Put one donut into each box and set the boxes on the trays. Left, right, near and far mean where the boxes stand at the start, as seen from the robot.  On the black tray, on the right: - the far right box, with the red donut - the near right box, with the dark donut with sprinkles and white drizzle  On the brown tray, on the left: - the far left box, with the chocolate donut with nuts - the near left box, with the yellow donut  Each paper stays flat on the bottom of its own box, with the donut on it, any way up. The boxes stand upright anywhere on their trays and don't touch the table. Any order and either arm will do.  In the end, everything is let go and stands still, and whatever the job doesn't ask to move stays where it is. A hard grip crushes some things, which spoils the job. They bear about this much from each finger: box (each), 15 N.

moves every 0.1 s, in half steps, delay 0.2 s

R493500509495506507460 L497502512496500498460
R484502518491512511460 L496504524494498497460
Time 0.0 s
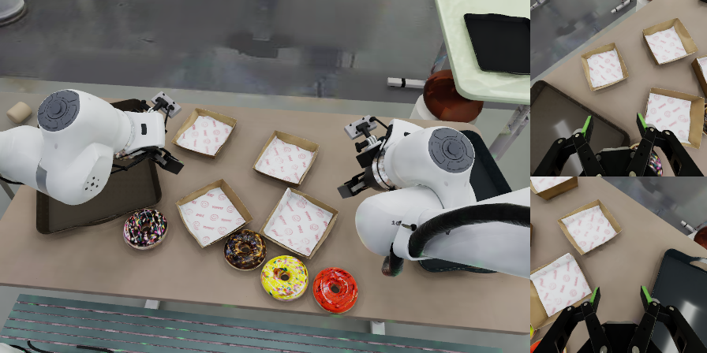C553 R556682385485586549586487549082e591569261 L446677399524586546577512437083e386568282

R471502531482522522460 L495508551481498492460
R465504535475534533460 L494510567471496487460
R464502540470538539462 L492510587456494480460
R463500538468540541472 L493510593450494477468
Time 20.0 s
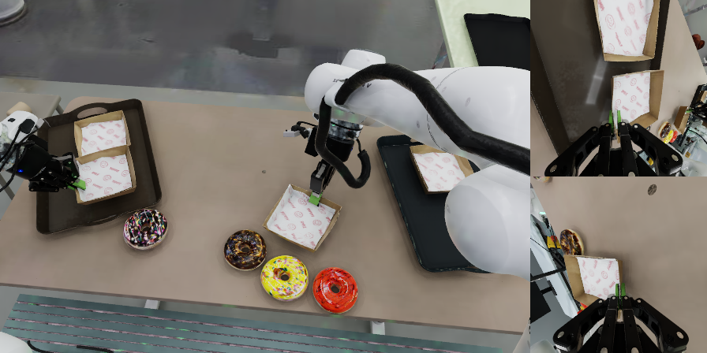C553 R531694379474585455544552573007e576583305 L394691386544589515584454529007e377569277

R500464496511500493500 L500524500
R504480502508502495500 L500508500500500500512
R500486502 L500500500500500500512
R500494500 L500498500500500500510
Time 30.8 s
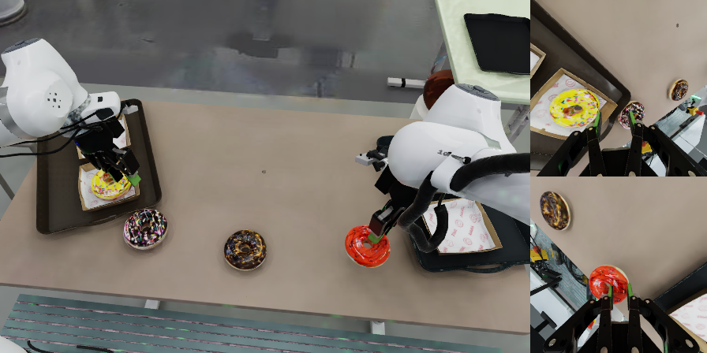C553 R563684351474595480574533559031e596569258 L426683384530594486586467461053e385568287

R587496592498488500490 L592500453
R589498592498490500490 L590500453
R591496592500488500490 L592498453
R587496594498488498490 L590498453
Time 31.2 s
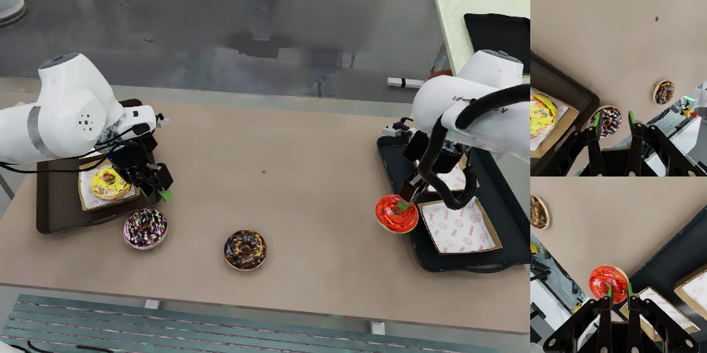C553 R585684373476595478569533565031e593571280 L448683372530594486586467461053e386568282

R587496592498490500490 L590500453
R587496594498490500490 L588502455
R585494592498492500490 L588502457502500500500
R576496581498494500490 L573506467
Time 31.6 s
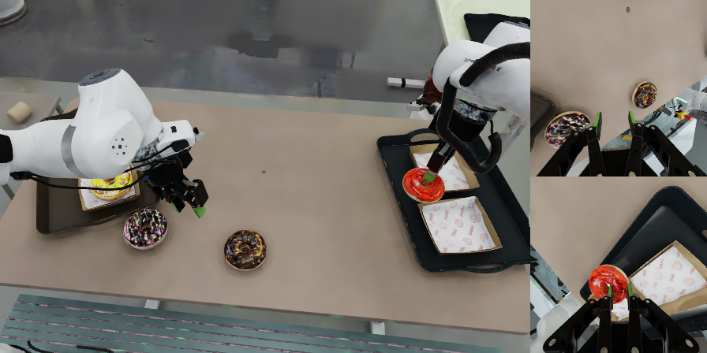C553 R601684391479595476564532570031e593577297 L465683363530594486586467461053e388568281

R563498572498496502490 L558510474
R541506546 L533516487
R525512528 L523518492
R507508507 L510510497
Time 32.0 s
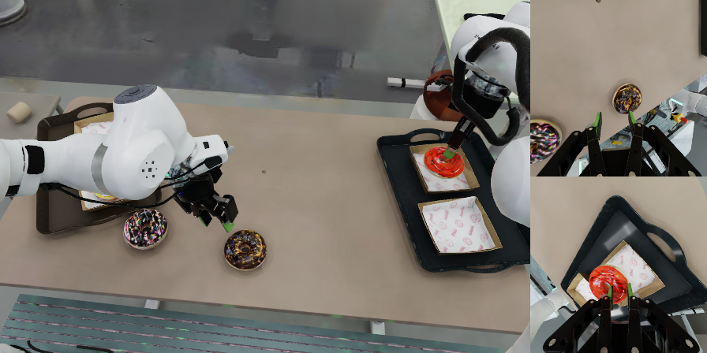C553 R617685408479595475561533572031e596588314 L480685355530595487586467460053e391568283

L504504500
R500494500
R500496498
hold
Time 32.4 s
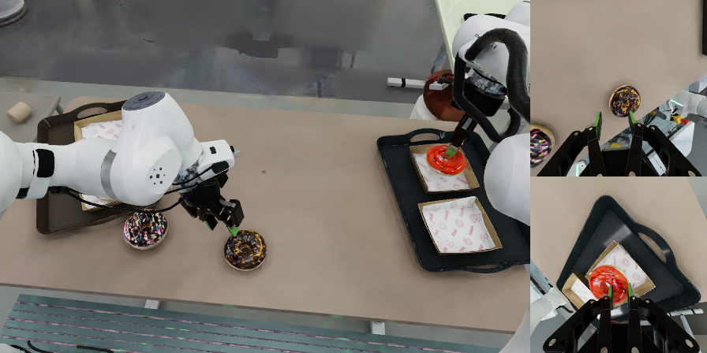C553 R618686409479594475561533572031e596591317 L481686355530595487586467460053e392568284

hold
hold
hold
hold
R502516500 L505516493
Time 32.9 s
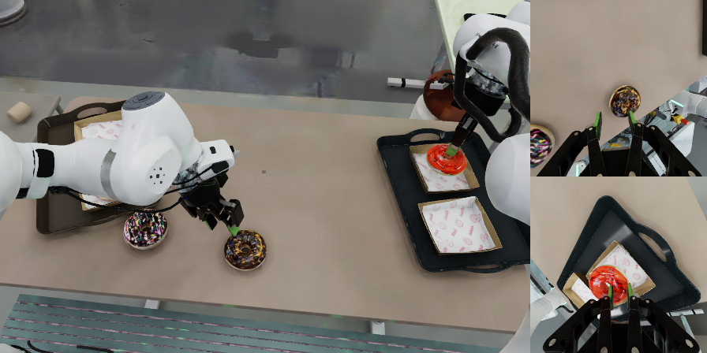C553 R618686409479594475561533572031e597591317 L481686355530595487586467460053e393569284

R506532499 L511532487
R504546502 L517550486
R502546502 L517552490
R500532502 L514538497
R500522502 L510524497
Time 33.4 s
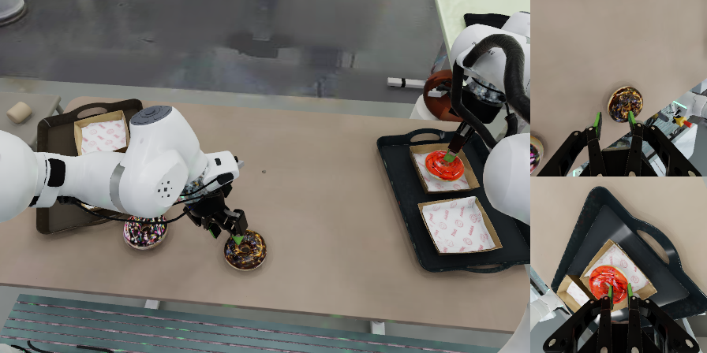C553 R619693409479594474561533572031e597592318 L483693352529595487586468461053e395569287

R500510504502500500514 L506510497500502500460
R500504504502500500510 L502504498500502500460
R502486504500500500510 L500502502500500500460
R504470504 L500502502500500500460
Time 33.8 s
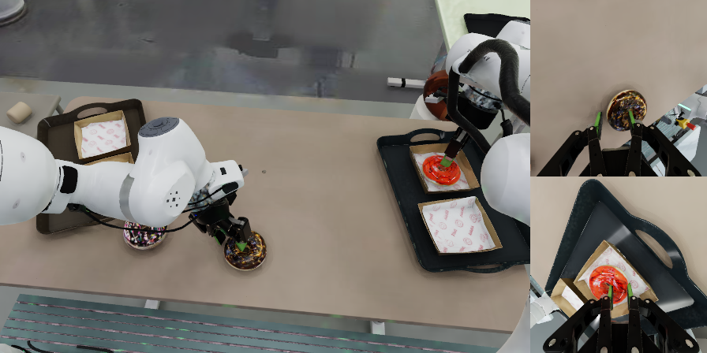C553 R619696409479594475561533572033e597592319 L485698352529595487586468460047e398569291

R494444503 L500490500500500500466
R482432500500502498500 L500478500500500500466
R438454486500506498515 L498450500498500500466
R405484473500510498515 L494434503
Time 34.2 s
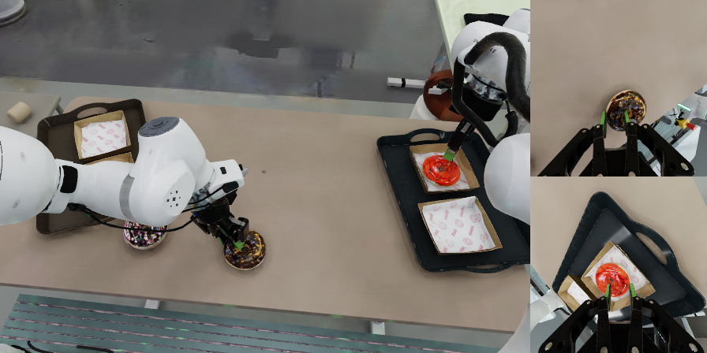C553 R618688410478594475561533572040e596591317 L485697352530595487586468460034e397569290

R382506463500512498513 L476438518
R380502465502514500500 L461456530
R380498463502518500500 L437482550
R380502463500520500500 L428494561
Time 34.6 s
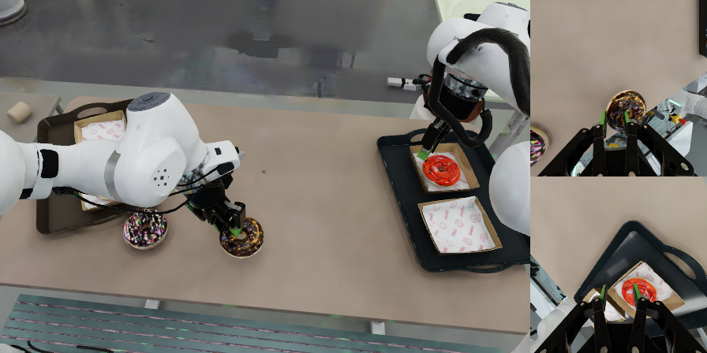C553 R597684404477594476567533567056e592584308 L482685354530594486586467461034e393568284

R378504464500520500500 L418502568
R378502466502522500500 L420500568
R380500465502522500500 L420500568
R378500464502522500500 L418500570
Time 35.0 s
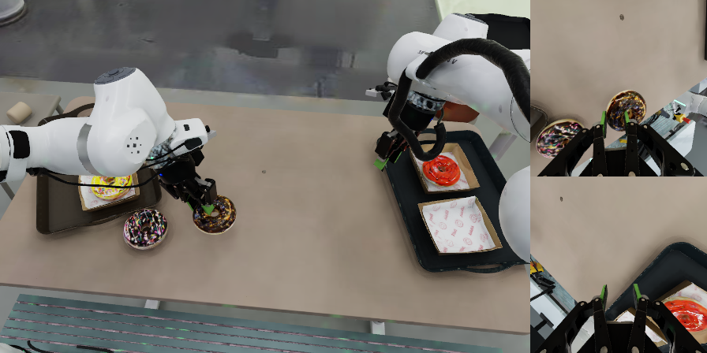C553 R570683397474594480576533556056e587578298 L466683368530594486586467461034e390568285

R378502466500524500500 L418500570500504500490
R378504466500524498500 L420500570
R378502466502524500500 L420500568
R378500466502524500500 L420500568
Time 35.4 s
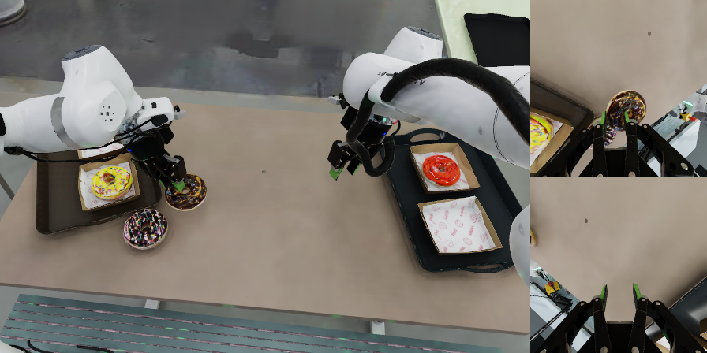C553 R543683389471594484584533542056e584575291 L449683383530594486585467460034e390569291

R380500463500524500500 L420498568
R380500467500524500500 L420500570
R379500470502524500500 L418500570
R378504468502524500500 L418500570
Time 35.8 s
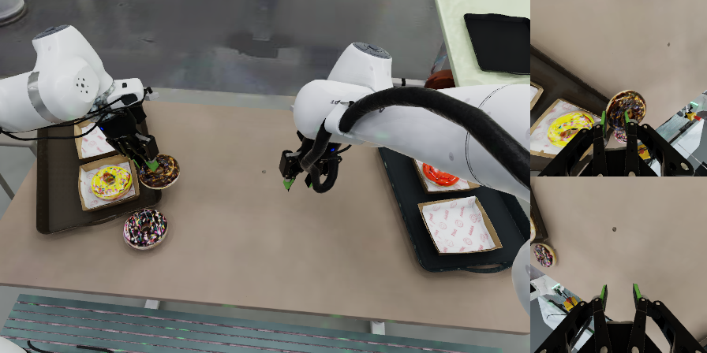C553 R517683381469594490591533527056e580574287 L431683397530594487585467460034e390570299

R376504468500522500500 L420498568
R379502471500522498500 L420498570
R377500474500520498500 L420500570
R377502470502518498500 L418500570
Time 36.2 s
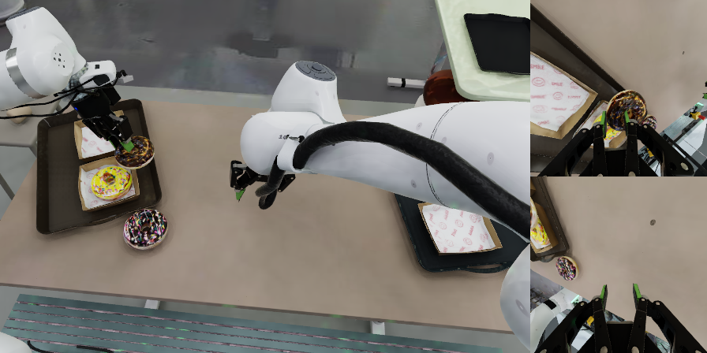C553 R490683373467594496594533510056e574575286 L414683412530594487585467460034e389573310

R377504470502518500500 L422500568498504500490
R377502472502516500500 L422498568
R391504476500512500500 L437500556
R408508483500510498500 L450502545
